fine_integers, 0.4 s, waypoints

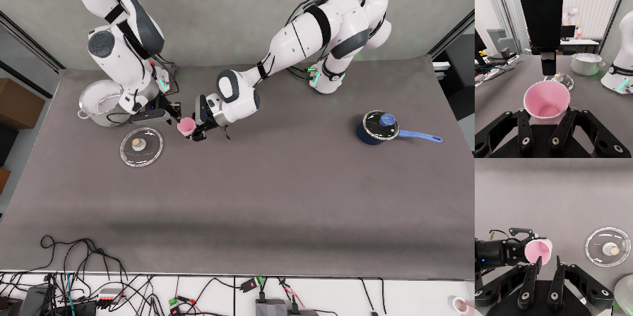R 397 -254 292, -1 13 -99, 10 -99 -13, 37. L 399 -221 210, 7 -86 -50, -100 -8 0, 69. Camera 802 35 935, -35 -4 -94, 0 100 -4
39686,-25403,29176,-30099,-1476,21,3688,39860,-22108,20975,16556,-15320,9624,6927

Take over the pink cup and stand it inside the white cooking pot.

39925,-25487,29030,-30184,-1344,42,3632,40036,-22344,20470,16622,-15281,9619,2919
